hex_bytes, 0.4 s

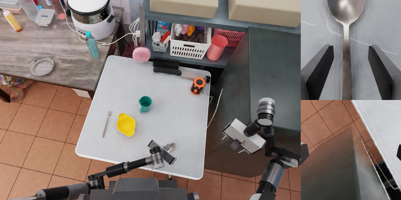R 400 986 255, -5 100 -4, -74 -1 68, 82. L 114 1264 271, 26 95 15, 75 -10 -65, 30. Camera 1313, 1 90 44, 100 -2 0

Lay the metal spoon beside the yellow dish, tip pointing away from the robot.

8008008008008008000157857D69137FC7F17D2A1B
